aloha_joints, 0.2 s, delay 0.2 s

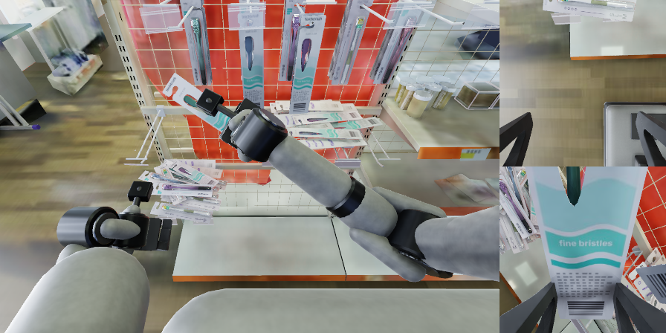R joints -23 5 -53 -118 -37 81 -29, 552 93 924, 71 27 -65, 68 -50 54, 46. L joints 34 34 29 -149 52 85 19, 360 309 755, 44 8 -89, 0 -100 -9, 89. Torso joints 701. Base. Camera 64 59 1297, 70 0 -72, 0 -100 0
[0.591, 0.596, 0.511, -2.603, 0.915, 1.479, 0.337, 0.99, -0.394, 0.085, -0.917, -2.066, -0.653, 1.407, -0.507, 0.51, 0.701, 0.000, 0.000, 0.000]

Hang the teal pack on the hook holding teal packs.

[0.591, 0.596, 0.511, -2.603, 0.915, 1.479, 0.337, 0.99, -0.110, -0.179, -0.882, -1.966, -0.707, 1.241, -0.225, 0.49, 0.701, 0.000, 0.000, 0.000]
